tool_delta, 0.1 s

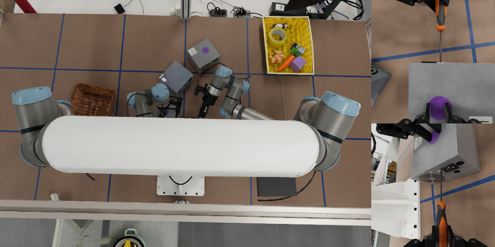R 92 1562 431, -40 64 -66, 9 74 67, 24. L -102 1528 468, 0 100 1, -18 1 -98, 27. Camera 1627, 1 97 25, 100 -1 0

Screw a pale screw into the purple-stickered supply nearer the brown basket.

R496499499498500500477 L499501502499499500501
